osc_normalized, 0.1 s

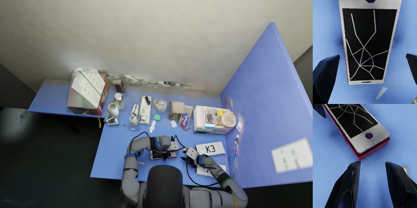R 220 -118 59, 32 72 -62, 91 -41 0, 30. L 227 5 52, -6 -2 -100, -97 -22 6, 81. Camera 6 42 1026, 50 2 -87, 8 -100 2

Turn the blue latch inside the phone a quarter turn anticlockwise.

[0.000, 0.000, 0.000, 0.000, 0.000, 0.000, 0.27, -0.003, -0.007, 0.000, 0.031, 0.001, -0.008, -1.00]
